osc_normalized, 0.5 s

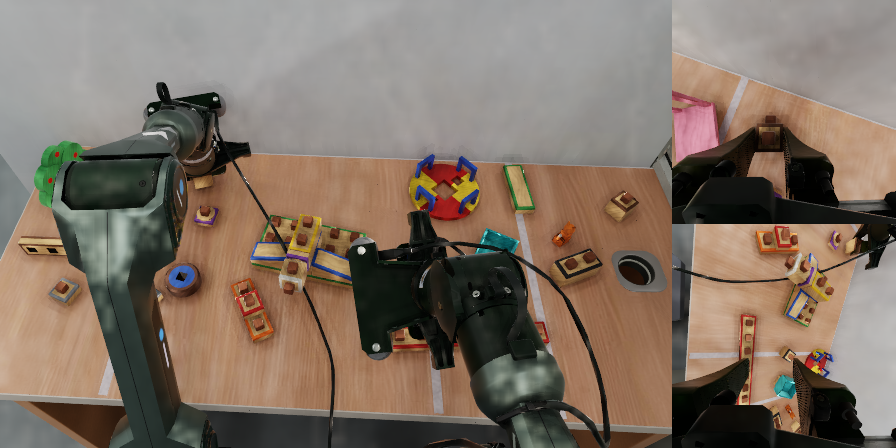R 203 -107 143, 46 10 -88, 86 20 47, 52. L 473 233 30, 42 18 -89, 34 -94 -3, 31. Camera -112 -31 712, 58 3 -81, 6 -100 0

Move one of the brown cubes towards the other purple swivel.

[0.000, 0.000, 0.000, 0.000, 0.000, 0.000, -0.07, -0.384, 0.142, 0.156, -0.048, 0.090, -0.388, 1.00]
